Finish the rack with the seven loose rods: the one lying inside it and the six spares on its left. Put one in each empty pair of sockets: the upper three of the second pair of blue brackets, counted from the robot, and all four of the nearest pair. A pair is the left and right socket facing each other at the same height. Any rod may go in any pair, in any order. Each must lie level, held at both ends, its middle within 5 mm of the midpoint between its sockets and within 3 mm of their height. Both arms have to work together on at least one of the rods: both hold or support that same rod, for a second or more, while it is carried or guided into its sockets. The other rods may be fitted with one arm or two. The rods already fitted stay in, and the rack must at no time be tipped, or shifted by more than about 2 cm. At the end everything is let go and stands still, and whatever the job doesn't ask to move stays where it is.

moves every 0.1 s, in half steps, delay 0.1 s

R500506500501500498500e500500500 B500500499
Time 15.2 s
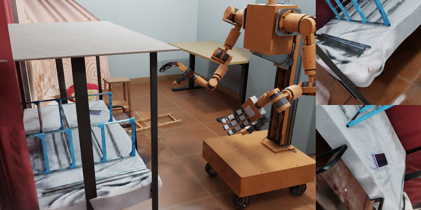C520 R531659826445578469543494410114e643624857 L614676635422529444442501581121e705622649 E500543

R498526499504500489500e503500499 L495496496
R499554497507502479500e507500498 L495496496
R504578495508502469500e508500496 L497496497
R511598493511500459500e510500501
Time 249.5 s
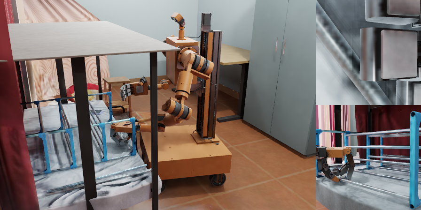C520 R457688864523488403556420523114e579656926 L445738718515599504416515447000e540658646 E500543

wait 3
L502500498
L505500497
L503500496
L501500496
L501500494
L503500494
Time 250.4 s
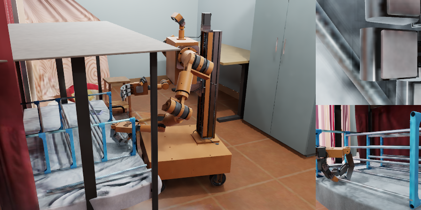C520 R457688864523488403556420523114e579656926 L446738717515599504416515447000e541657646 E500543

L503500496
hold
hold
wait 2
L500500500502498500514
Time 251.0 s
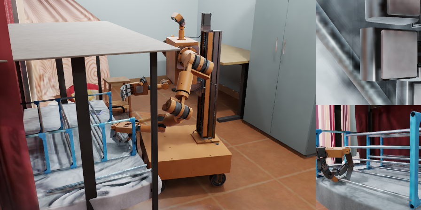C520 R457688864523488403556420523114e579656926 L446738717515599504416515447000e541657645 E500543

L500500500500498502508
hold
hold
hold
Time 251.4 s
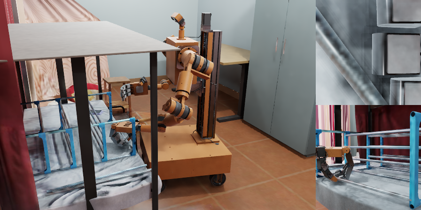C520 R457688864523488403556420523114e579656926 L446738716514599504417514447008e541657645 E500543

hold
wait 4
L500500500500500500507
L500502500500500500507
hold
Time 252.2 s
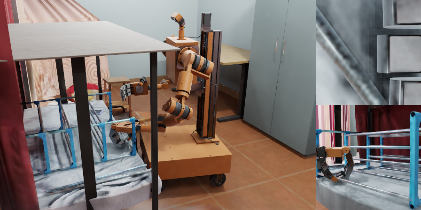C520 R457688864523488403556420523114e579656926 L446738716514599504417514447013e541657645 E500543

hold
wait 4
L500500500500500500507
L500500500500500500507
hold
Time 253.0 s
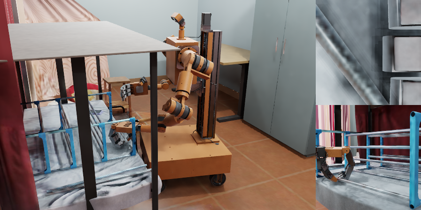C520 R457688864523488403556420523114e579656926 L446738716514599504417514447019e541657645 E500543

hold
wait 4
L500500500500500500507
L500500500500500500507
hold
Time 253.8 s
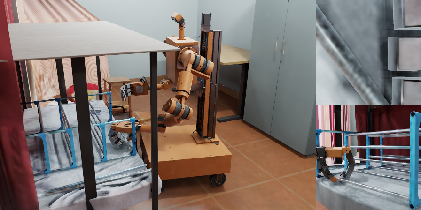C520 R457688864523488403556420523114e579656926 L446738716514599504417514447024e541657645 E500543

hold
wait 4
L500500500500500500507
L500500500500500500507
hold
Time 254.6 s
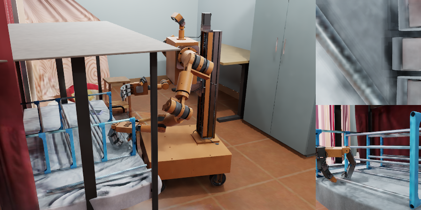C520 R457688864523488403556420523114e579656926 L446738716514599504417514446030e541657645 E500543

hold
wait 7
L498490500500500500510
L498482500500500500510
L498478500502500498511
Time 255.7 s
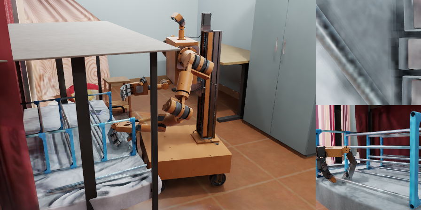C520 R457688863523488403556420523114e579656926 L446737717514599504417513447039e541657645 E500543

L496472497500500498511
L494462497
L496456499
L483436505499500504500
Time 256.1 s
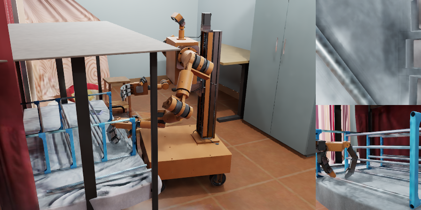C520 R457688863523488403556420523114e579656926 L445730716515599504417514447049e541653642 E500543

L469418513497500507500
L463410515497500507500
L464410516497500507500
L465410514497502507500
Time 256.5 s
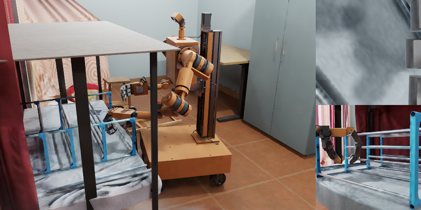C520 R457688863523488403556420523114e579656926 L439713719510600500416508446048e537648638 E500543

L465410514497502507500
L465410514497500507488
L464410516497500507488
L480448510
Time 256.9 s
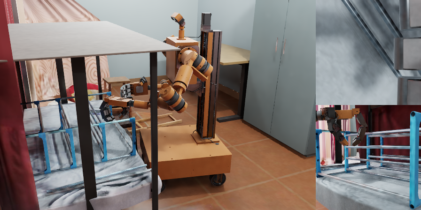C520 R457688863523488403556420523114e579656926 L431694722504600496415502447035e532642637 E500543

L493486503e486486499
Le492492499
hold
hold
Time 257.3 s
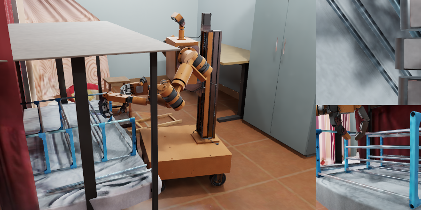C520 R457688864523488403556420523114e579656926 L430690723503600496415501448035e529639636 E500543

hold
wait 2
L492492490504494503500e502502500
L467470457509482506500e509504498
L441440414514466511500e515506495
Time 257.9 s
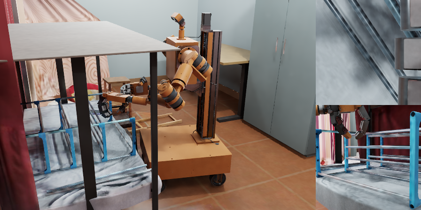C520 R457688864523488403556420523114e579656926 L428688721501600499417500444035e529639636 E500543

L426416372522452514500e520506493
L425398334527444519500e522506492
L437386303528436524500e524506490
L459380283530434526500e524504490
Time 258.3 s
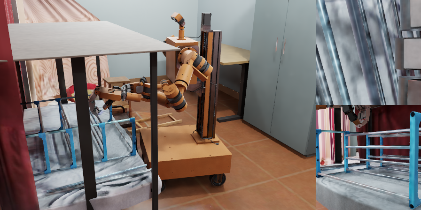C520 R457688864523488403556420523114e579656926 L412668690486598514443503418035e532641635 E500543

L486384278529436528500e525500486
L513392287527438527500e523498488
L533406311526444525500e518498489
L541424345522456522500e516498489
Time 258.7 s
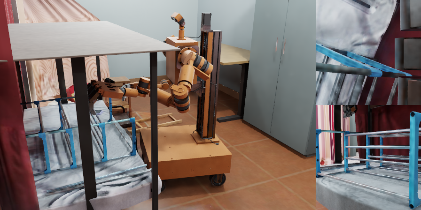C520 R458688864523488403556420523114e579656926 L410643644458588520485515402035e537641633 E500543

L539444387515468517500e514498492
L526470436508480510500e507498495
L510490479503492505500e500498498
hold
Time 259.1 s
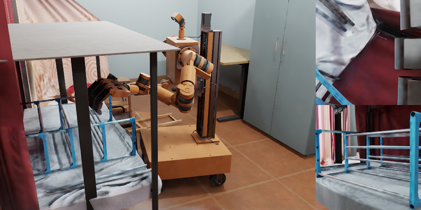C520 R457688863523488403556420523114e579656926 L418633623444581518504524403035e540640631 E500543

hold
hold
hold
L498500498e502498498
L493500493497502504500e502498498
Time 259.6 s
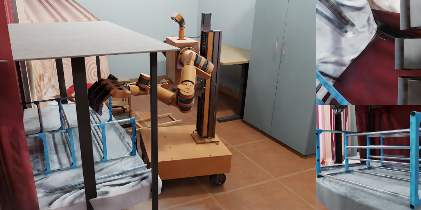C520 R457688863523488403556420523114e579656926 L418633623444581518504525403035e540640631 E500543

L486498487495502507500e502500500
L481498482492502509500e500502502
L477502481490504510500e502504502
L473506483488508512500e502504502
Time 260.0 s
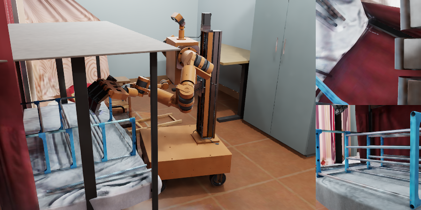C520 R457688863523488403556420523114e579656926 L415632620439578516501521402035e540640631 E500543

L470514484484510511500e501504504
L469522490482514509500e501506504
L468534498480518506500e501506504
L468546506479522502500e499506504
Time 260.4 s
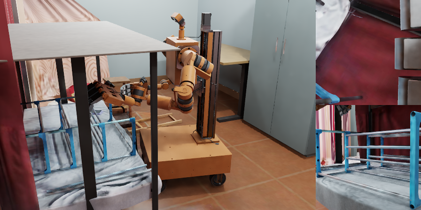C520 R457688863523488403556420523114e579656926 L408636617434574514490509401035e541641632 E500543

L470564517478526496500e501506504
L476582522479530490500e501506504
L483600527481532484500e501504504
L491620529484532479500e499506504
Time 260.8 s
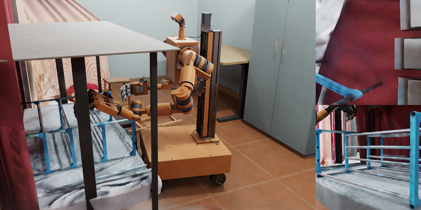C520 R457688863523488403556420523114e579656926 L402650621440578516469496405036e541643633 E500543

L501634527487532473500e499506504
L514640525489532470500e501504504
L525646517490528466500e502504502
L537646509493524462500e502504502
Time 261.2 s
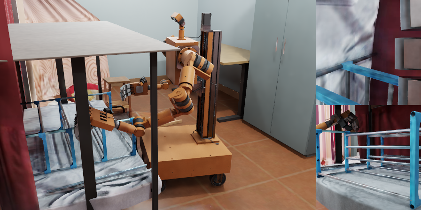C520 R457688863523488403556420523114e579656926 L404680627462590522446498416036e541644634 E500543

L546638503497520463500e502502502
L552630496497516463500e502502502
L553614490496512465500e502502502
L551594487497510471500e502502502
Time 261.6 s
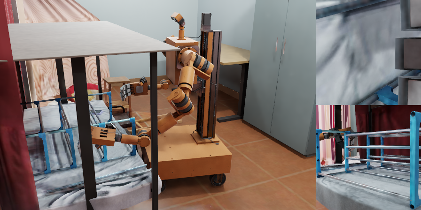C520 R457688863523488403556420523114e579656926 L414709628492597524436513425036e541644634 E500543

L545576486498506477500e500502502
L535554488497504481500e500500500
L520530494500502490500e500500500
L507512497e500500500
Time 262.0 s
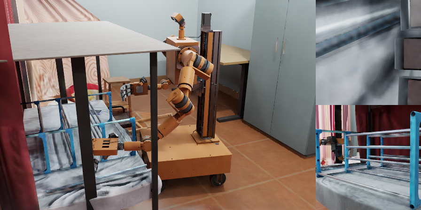C520 R457688863523488403556420523114e579656926 L422723626509597524435523427036e541645634 E500543

hold
hold
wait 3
L500502502
L499504504
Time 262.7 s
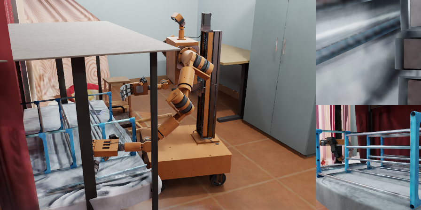C520 R457688863523488403556420523114e579656926 L423724625509597523435524427036e541645635 E500543

L499504504
L497504504
L497504504
L499502504
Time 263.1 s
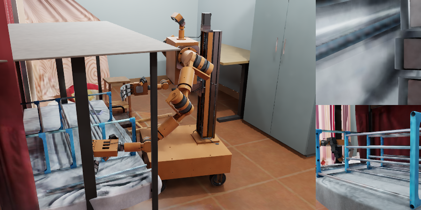C520 R457688863523488403556420523114e579656926 L422725626509597524435524427035e541645635 E500543

L500502502
L500504502
L499504504
L497504504
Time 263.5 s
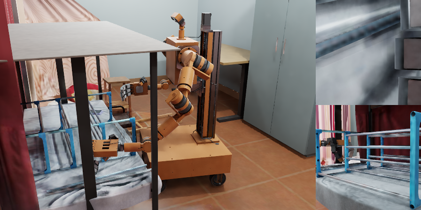C520 R457688863523488403556420523114e579656926 L422725627509597523435524427035e540646636 E500543

L499504504
L499504504
L499504504
L497504504
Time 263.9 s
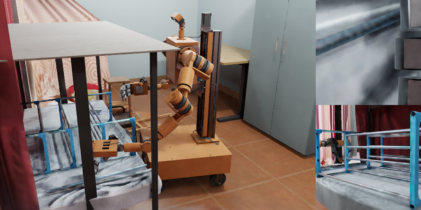C520 R457688863523488403556420523114e579656926 L422726627509597524435524427035e540646636 E500543

L498504502
L499504504
L499504504
L497502504
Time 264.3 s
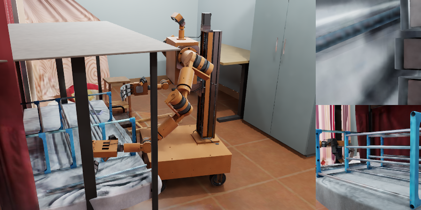C520 R457688863523488403556420523114e579656926 L421727628509597524435524427035e539647637 E500543

L499504504
L500504502
L500504502
L499504504
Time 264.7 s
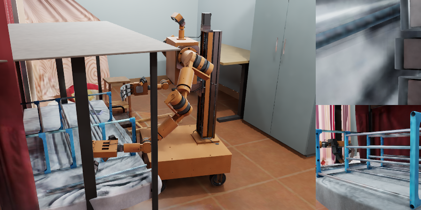C520 R457688863523488403556420523114e579656926 L421727629509597524435524427035e539647637 E500543

L499504504
L497504504
L497504504
L499502504
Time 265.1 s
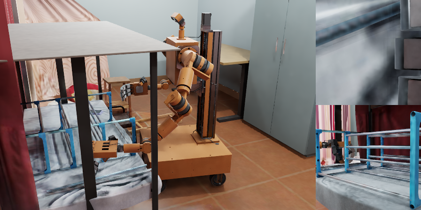C520 R457688863523488403556420523114e579656926 L421728629509597524436524427035e539648638 E500543

L500504502
L499504504
hold
L498502500
